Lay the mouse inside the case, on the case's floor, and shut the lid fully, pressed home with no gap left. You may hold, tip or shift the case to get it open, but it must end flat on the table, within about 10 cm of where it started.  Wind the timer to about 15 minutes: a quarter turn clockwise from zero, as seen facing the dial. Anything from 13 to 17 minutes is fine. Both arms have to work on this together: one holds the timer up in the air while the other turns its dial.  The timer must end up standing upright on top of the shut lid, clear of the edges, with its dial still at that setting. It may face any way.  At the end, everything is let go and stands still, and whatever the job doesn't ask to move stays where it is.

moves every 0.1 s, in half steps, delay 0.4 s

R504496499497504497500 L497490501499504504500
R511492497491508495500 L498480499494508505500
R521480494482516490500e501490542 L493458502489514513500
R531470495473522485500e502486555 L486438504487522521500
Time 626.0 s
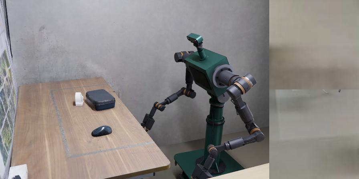C520 R520818828461591489473500596072e618732866 L598818631459590485468502595072e699729659 E500531

R538460499466528483500 L486420510481530526500
R545454497459538477500 L479402512478536531500
R550452495457540476500 L479398514479538533500
R549450497457538476500e545480531 L477396512477540535500
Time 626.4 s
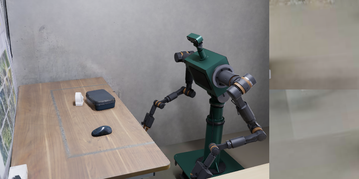C520 R522814827464592481483513598072e618731869 L594811632450585484475503597072e704727659 E500531

R547448498457536478500e547476531 L479396512477540533500
R542446501460534481500 L477394514477538533500
R537440501463532484500 L475394513477538533500
R531434501466528487500 L473396512478540531500
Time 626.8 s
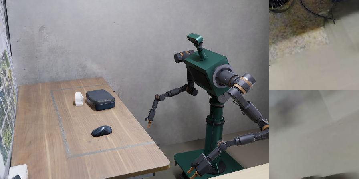C520 R532803825472587460515545588072e626728876 L588789634425566489500516599072e715720653 E500531

R524428503469524492500 L473396512479542527500
R519424506470520497500 L471394512480542525500
R514418509473518500500 L469396511481542521500
R507414511478516504500 L467396511482542517500
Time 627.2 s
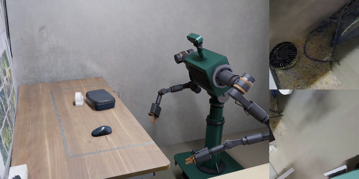C520 R540789826471576442541565564072e637722881 L582765638410543505522535591072e721713639 E500531

R501410509479512508492 L465394512483542514500
R499408510482510511492 L464396514483542507500
R494402513485508514492 L463396511485542501500
R490398512486506517495 L463396511484544497500
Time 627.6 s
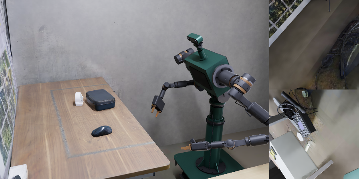C520 R543771827462561431550576541072e647717883 L576742641409528530541553574072e716702613 E500531

R485396514488504519494 L460398513485544489500
R481392515489504522495 L458400512485542481500
R478390516493502523493 L462406519486534479500
R478388516493502523494 L464412528490526480500
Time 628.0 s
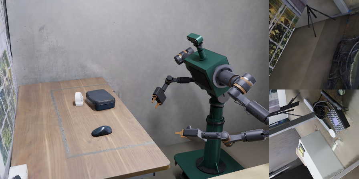C520 R542745829451545425543587524062e654712884 L567715644424529558561561550072e693674581 E500531

R476388516492504525493 L466420540494516479500
R476390516492502525495 L472428550496508480500
R478388516491502522493 L476432562502498480489
R476388517491504522494 L478438569505490478489
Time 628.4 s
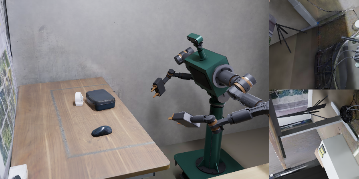C520 R538720832443529423528595515054e655710886 L559694648447542573580553528072e667638570 E500531

R476388517492502525493 L485444581509482480486
R476388516492502525495 L487450588510474480489
R476388517492504525493 L492456598511468478486
R476388516492504525494 L496460606513464479489
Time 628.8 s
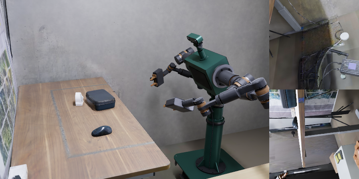C520 R534694836438513423511599508046e650712890 L553678661454548575588537530063e651615575 E500531

R476388516492502525493 L500462607515464480486
R476388516492502525495 L499464604515464480490
R479406514493504521495 L501472590510472482490
R481424513495502517500 L503478576507478485493
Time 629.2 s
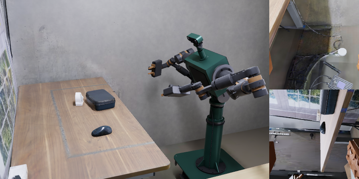C520 R529672838436497423494600502039e641714895 L549666678444549567582522552046e644605581 E500531

R487450508496502511500 L500484548504484493495
R492470506498502506500 L501492530501492496500
R494488505 L502498513
R495500503 L503502505
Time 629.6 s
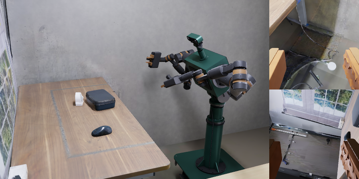C520 R525649841437481425477597496032e627715901 L548659698435551557567503574031e630600590 E500531

R495504503
R495504503
R497504503
R497504503
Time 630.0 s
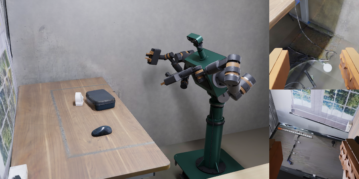C520 R524642842437477425472596494032e622714904 L547657703434553553562500578028e625594597 E500531

R497502501
hold
B504503498
B508505495
B513508494
B516510493
B517510493
B517510492
B516510492
B516510491
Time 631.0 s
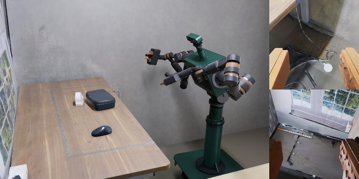C520 R523642841437477426472596494032e621714903 L546657702434553553563500578027e623594596 E500531

B516510491
B517510492
B517510492
B517511492
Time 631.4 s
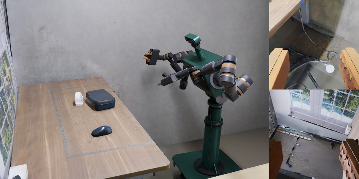C520 R520642839436477427472596495032e619714900 L541657700435553554564500577027e616594592 E500531

B517511492
B516511491
B516510491
B516510491
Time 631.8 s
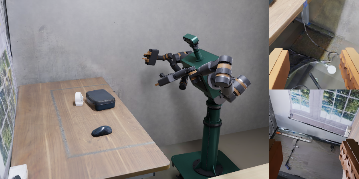C520 R519642838435477428472596495032e618714897 L537657698436553555565500576027e611594590 E500531

B517510492
B517510492
B517510492
B517510492
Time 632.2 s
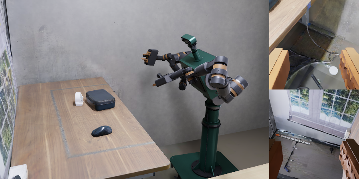C520 R516642837433478429472596496032e617714894 L532657697437553557566500575027e604594586 E500531

B516510492
B516511492
B516511491
B516511491
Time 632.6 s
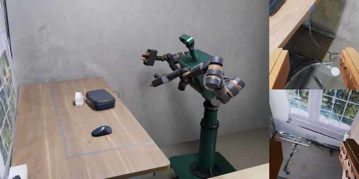C520 R514642835432478430472596496032e616714891 L528657695438553558568500574027e598594584 E500531

B517510491
B517510492
B517510492
B517510492
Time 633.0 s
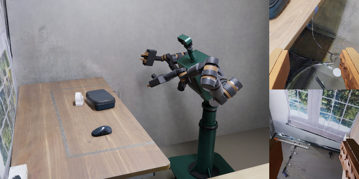C520 R512642834431477431472596497032e615714888 L524657694438553558569500573027e592594582 E500531

B516511492
B516511492
B516511492
B516510492
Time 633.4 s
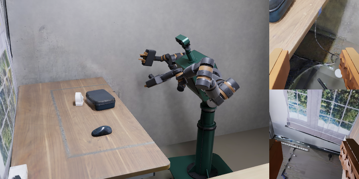C520 R510642833430478432472596497032e613714885 L520657692439553559570500572027e586594579 E500531

B517510491
B517510491
B517510491
B517510492
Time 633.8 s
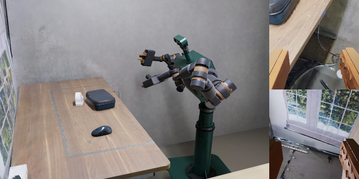C520 R508642831429478433472596498032e612714882 L515657691440553560571500570027e580594576 E500531

B516511492
B516511492
B516511492
B516510492
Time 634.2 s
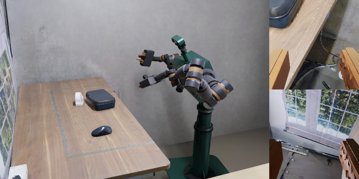C520 R505642830428478435472596498032e610714879 L510657690442553562572500569027e572594574 E500531

B517510492
B517510492
B517510491
B516511491
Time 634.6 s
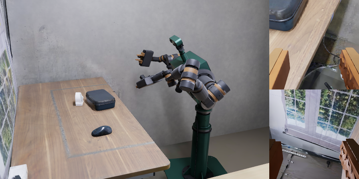C520 R503642829427478436472596498032e609714877 L506657688442553562573500568027e567594572 E500531

B516511492
B516511491
B516510492
B517510492
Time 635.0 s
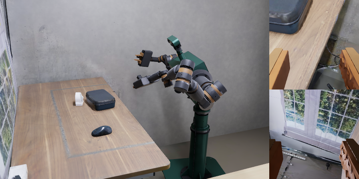C520 R501642828426478437472596499032e607714874 L501657687443553563574500567027e560594570 E500531

B517510492
B517510492
B516511491
B516511491
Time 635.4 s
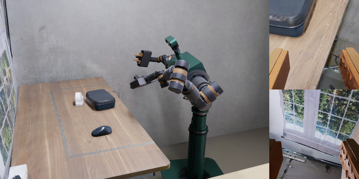C520 R499642827425478438472596499032e606714871 L497657686444553564575500566027e554594568 E500531

B516511491
B516510492
B517510492
B517510492
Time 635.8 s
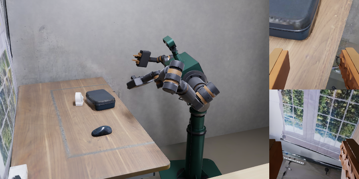C520 R496642826424478439472596500032e604714868 L492657685446553565576500564027e547594566 E500531

B517511492
B516511491
B516511492
B516510492
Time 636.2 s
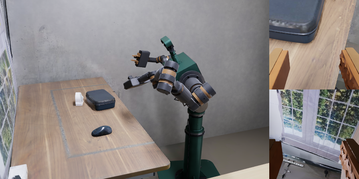C520 R494642825423478441472596500032e602714866 L487657684447553566578500563027e541594564 E500531

B516510491
B516510491
B516511492
B516511492
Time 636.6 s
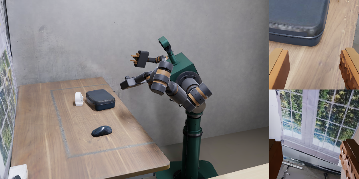C520 R491642824422478442472596501032e601714863 L483657683448553567579500562027e534594562 E500531

B517511492
B517510492
B517510491
B516510491
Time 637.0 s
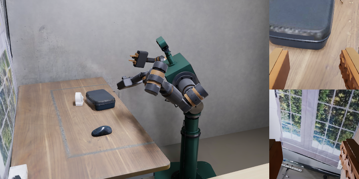C520 R489642823421478443472596501032e599714860 L478657683449553568580500561027e527594561 E500531

B516511491
B516511492
B516511492
B516511492
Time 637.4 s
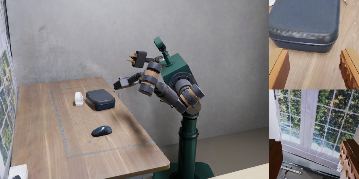C520 R487642822420478444472596502032e597714857 L473657682450553568581500559027e521594559 E500531

B516510492
B516510492
B517510492
B517510492
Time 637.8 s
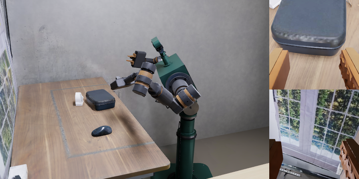C520 R484642821419478446472596502032e595714855 L469657681451553569581500558027e514594558 E500531

B517511491
B516511491
B516511491
B516511492
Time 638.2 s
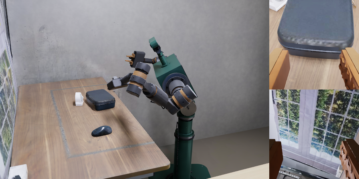C520 R482642821418478447472596503032e593714852 L464657681452553570582500557027e507594557 E500531

B512508494
B508505496
hold
hold
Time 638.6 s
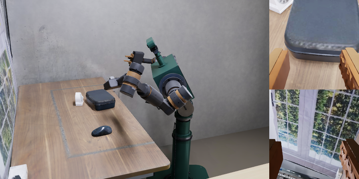C520 R479642820417478448472596503032e592714850 L459657680453553571583500555027e501594556 E500531

hold
hold
hold
R492496500504502496500
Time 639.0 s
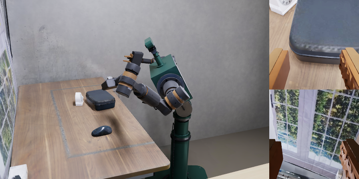C520 R478642819417478449472596503032e590714849 L457657680454553571584500555027e497594555 E500531

R484492498510504492500 L500502502
R468482494520508484500 L502506504502502500500
R454472495530510478500 L502508506
R442464487542512471500 L502512508
R430456487547518465500 L502514510502500502500
R436468471548512477500 L504518512502502502494
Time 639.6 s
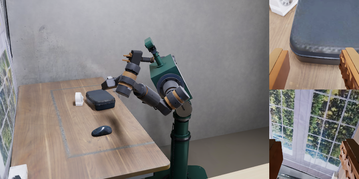C520 R475640820414484451477597508032e590705857 L457657680454552572584500554027e496595555 E500531

R441478461548504491500 L506522514502502500494
R451498445544496503500 L506524518504502502494
R457510435544490513500 L506526520
R465520439536488515500 L508530520504504500495
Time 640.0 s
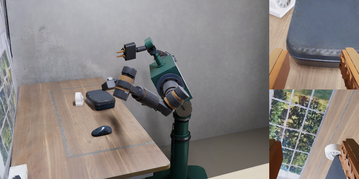C520 R462633818409517461501593537032e582660884 L457659682454551573584500554026e492600556 E500531

R481524456522488512500 L506518512
R483528454522486514500 L504522512
R485520460518490514500 L502514512
R485530452518486516500 L506520516504502502495
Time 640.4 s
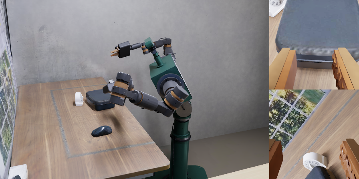C520 R451631806409522465494576565032e572622886 L458664686454549574585500552019e486607558 E500531

R489524452516484518500 L502514512504502502495
R485540436522478522500 L506526514502502498500
R479546410533470535500 L506528522504502502500
R478558402535466537500 L510534524504504502500
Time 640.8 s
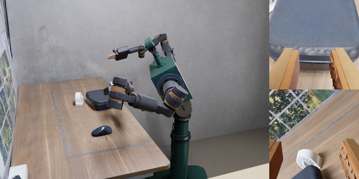C520 R448635796410517460478563574032e562613884 L459668689455547576586500551015e482613560 E500531

R482564408533462533500 L508532522504504502495
R484570418533460527500 L506528518504502500495
R489576436531458523513 L506524516
R493582448528456519513 L506522516502502500500
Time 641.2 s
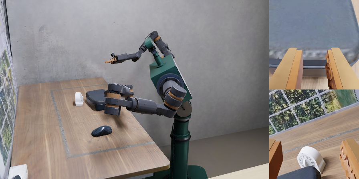C520 R444641781416505446452538579032e543607881 L460673693456544578587500549012e477622563 E500531

R495590462526454513521 L506518514
R497596472526452507515 L504516512502502500500
R500584480524458505517 L504512510504502502495e494528504
R500568484518466506510 L502512506502500500495
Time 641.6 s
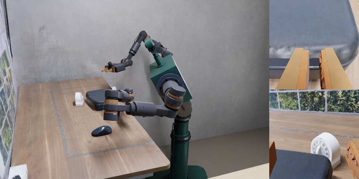C520 R442657765436504423423507564042e519605872 L461678697457542580588500548005e473630566 E500531

R500546490512478504506 L502508504
R500528494508488502500 L502504504
R500512496504494500500 L500502502
R500504498
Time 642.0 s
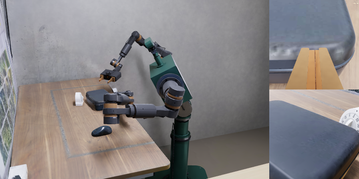C520 R441674759464516408407492535068e503604861 L462681699457540581589500546000e472635567 E500531

hold
hold
hold
R498512500 L500510500
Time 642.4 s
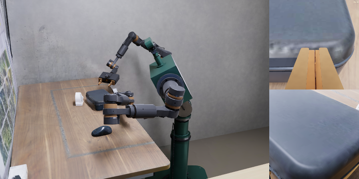C520 R441680757472520406404490526072e497605855 L462682699457540581588500547000e472636568 E500531

R498522498 L500522500
R496540496 L498536502
R494554494 L498548502
R498540492 L498536506500500500500
R502522488 L496518508
R504510486 L494508510
